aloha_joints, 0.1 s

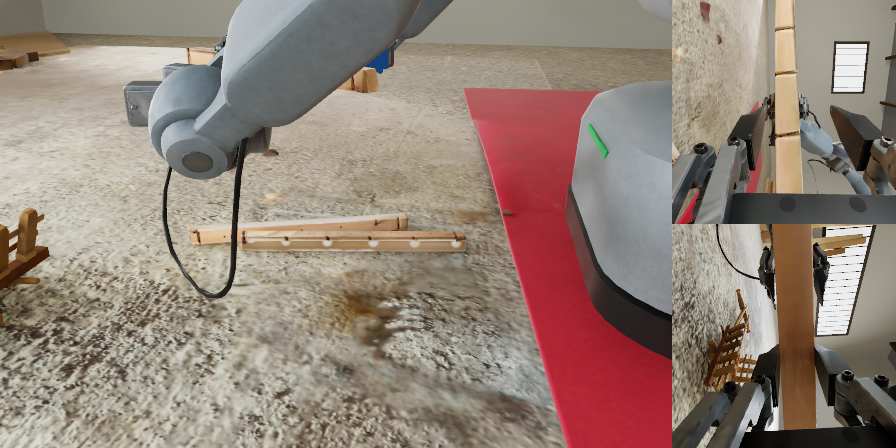R joints -19 50 -59 63 -51 28 48, 506 -18 300, 34 94 0, 0 0 100, 28. L joints 25 -50 42 -54 -108 44 59, 503 67 308, 24 -97 2, 0 2 100, 55. Camera 194 851 420, 21 -90 -37, -97 -23 0
[0.439, -0.875, 0.733, -0.935, -1.892, 0.765, 1.036, 0.54, -0.335, 0.879, -1.034, 1.104, -0.891, 0.484, 0.843, 0.28]

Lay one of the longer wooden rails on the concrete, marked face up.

[0.439, -0.857, 0.739, -0.933, -1.911, 0.756, 1.025, 0.54, -0.332, 0.881, -1.033, 1.102, -0.892, 0.486, 0.846, 0.00]
